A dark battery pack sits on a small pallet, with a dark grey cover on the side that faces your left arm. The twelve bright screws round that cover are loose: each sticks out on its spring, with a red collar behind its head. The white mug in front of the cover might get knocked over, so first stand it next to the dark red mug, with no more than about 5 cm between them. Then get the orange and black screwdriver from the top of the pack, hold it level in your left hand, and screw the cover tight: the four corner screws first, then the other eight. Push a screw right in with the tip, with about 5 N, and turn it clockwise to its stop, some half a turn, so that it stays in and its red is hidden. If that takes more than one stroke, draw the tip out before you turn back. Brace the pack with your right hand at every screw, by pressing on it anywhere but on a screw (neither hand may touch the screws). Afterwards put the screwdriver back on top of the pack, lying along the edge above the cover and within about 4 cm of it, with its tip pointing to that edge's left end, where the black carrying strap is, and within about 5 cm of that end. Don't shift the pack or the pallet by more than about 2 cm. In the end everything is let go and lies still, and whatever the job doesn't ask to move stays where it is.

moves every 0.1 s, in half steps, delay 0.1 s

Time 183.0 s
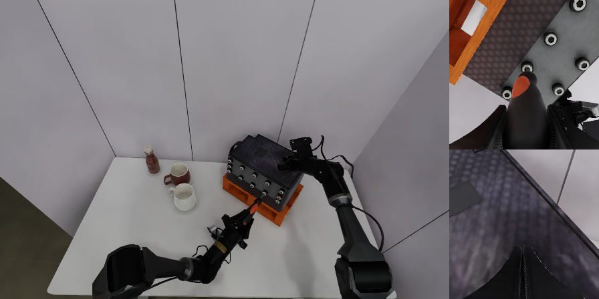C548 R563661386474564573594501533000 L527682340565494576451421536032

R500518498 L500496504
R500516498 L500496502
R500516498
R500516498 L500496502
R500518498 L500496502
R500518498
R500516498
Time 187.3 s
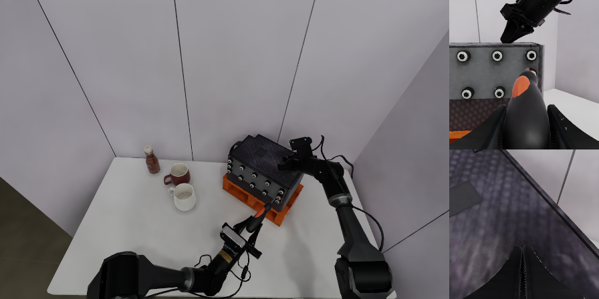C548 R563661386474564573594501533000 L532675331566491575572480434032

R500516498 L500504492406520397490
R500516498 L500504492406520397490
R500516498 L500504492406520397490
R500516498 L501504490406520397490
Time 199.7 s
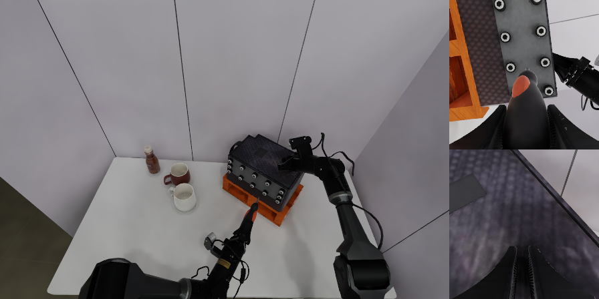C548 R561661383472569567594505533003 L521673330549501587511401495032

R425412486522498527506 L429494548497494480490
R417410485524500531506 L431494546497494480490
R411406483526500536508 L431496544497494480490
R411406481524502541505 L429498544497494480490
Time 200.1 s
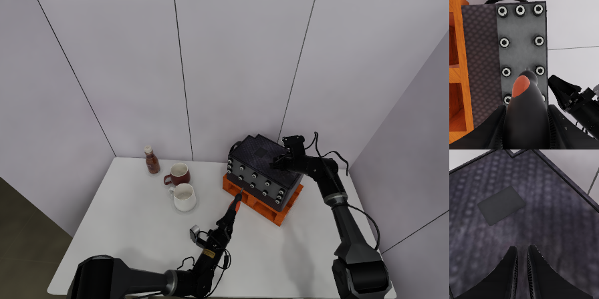C548 R549657381465564569593514534009 L509672338544498590499400498032

R415410481524502541500 L431498544497494482490
R419412479522502541506 L428500542497494482490
R420414477520502541506 L428500540495494482490
R424414476518502541500 L430504538495496482490
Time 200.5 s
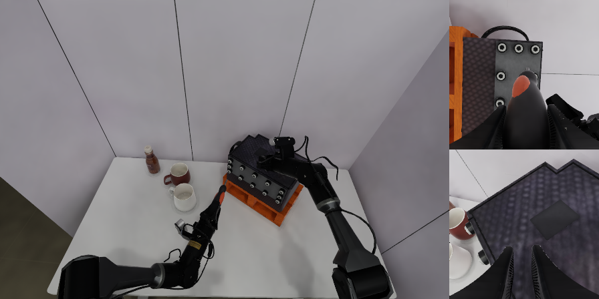C548 R536653379455555571589529535016 L496672345538494592488401499032

R426418474517502543506 L430504538495494482490
R428420472515502545506 L428506538495494482490
R432422472515504543500 L430506536493494484490
R434426472513504543506 L428506534493492484490
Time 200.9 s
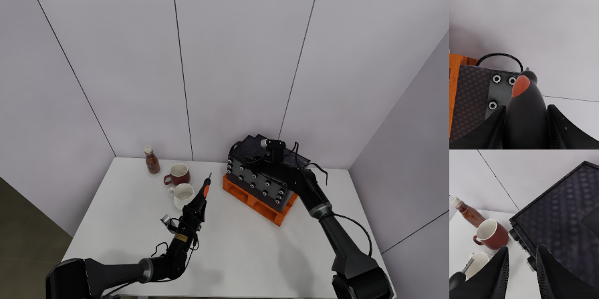C548 R523651375446546571583544534022 L483672352532493594477403500032

R436428472511504543506 L426506533493492484490
R440430474509504544500 L426508531495492484490
R434436472507506548506 L453506521495496490490
R428440468503508552506 L481506509
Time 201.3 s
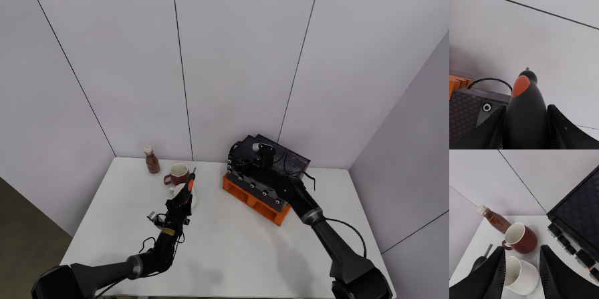C548 R510651371440537570573561531031 L470672357525492596468405501032

R448440475505508542500 L498506504
R450448475503508542507 L502506502
R444458473499510544507 L504506502
R457458481500510538500 L504506502
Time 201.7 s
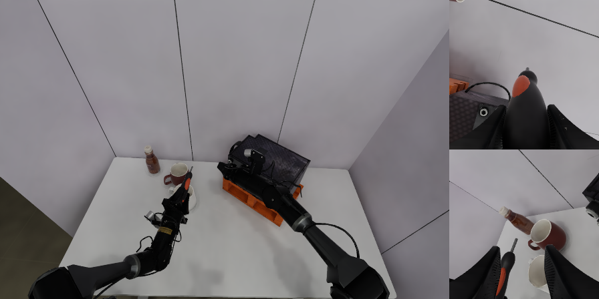C548 R500652366436531571562574524038 L470672356526492596468405501032

R453470479496510540507 L502504502
R451482479496512538507
R457482483498512534500
R455492481496512534507
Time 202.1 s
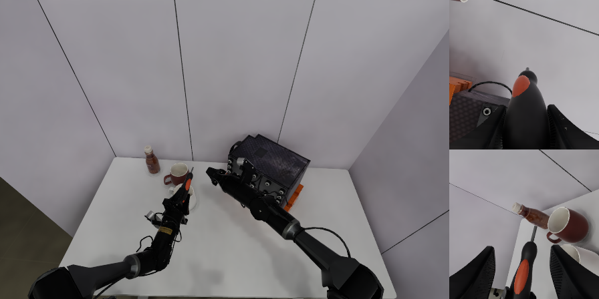C548 R492657363435528571553583516045 L470673357527493596468405502032

R457496481494514532507
R459498480492516533500
R475486489497514524500
R486482493499514520507
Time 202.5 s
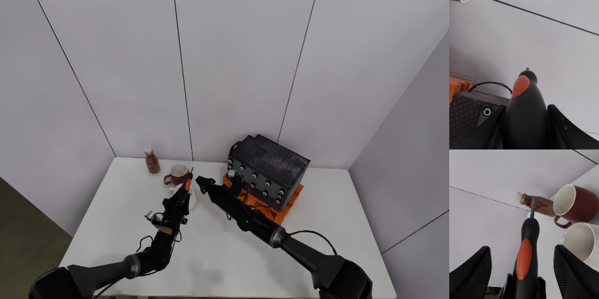C548 R485665359436527572544590505051 L470673357527494596468405502032

R490480495503514518507
R490482495503512518500
R490480495503512516500
R492474498503510516500
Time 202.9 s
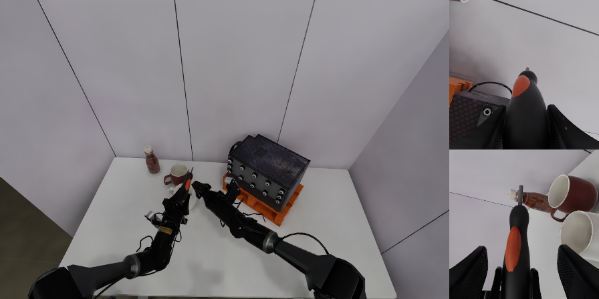C548 R482671357438528574540592500057 L470673357527494596468405502032

R494468498505508514500
R498466500505508514500
R498466500505508514500
R498466500505508514500
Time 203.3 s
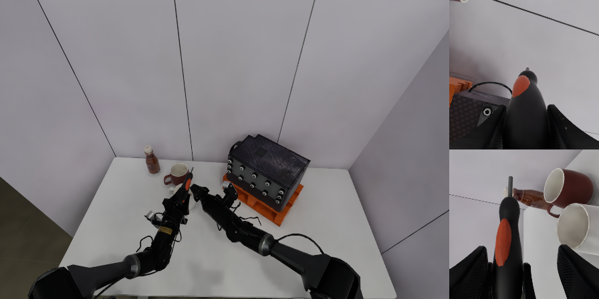C548 R481673356439528574539592498057 L470673357527494596468405502032

R496466500505508514500
R498462502507508514500
R502458504507506512500
R504454506509506511500
